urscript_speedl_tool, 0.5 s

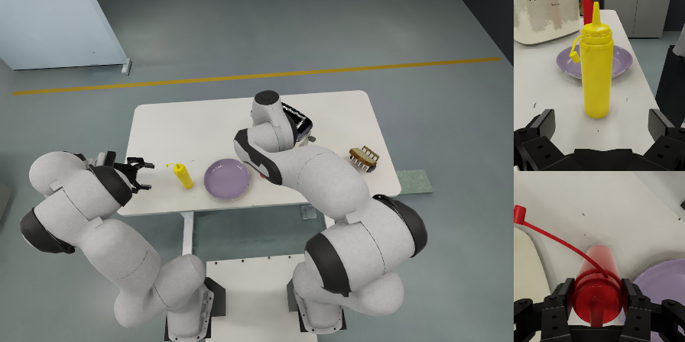R 16 884 540, 0 100 1, -72 1 -69, 42. L -437 932 486, 93 37 5, 5 -1 -100, 85. Camera 1036, -2 88 48, 100 2 0

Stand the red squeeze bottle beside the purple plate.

speedl(in_tool([0.000, 0.001, 0.000, 0.00, 0.01, 0.00]), a=5) # right
rq_move(1) # right
speedl(in_tool([0.000, -0.001, 0.000, 0.00, 0.00, 0.00]), a=5) # left
rq_move(0) # left
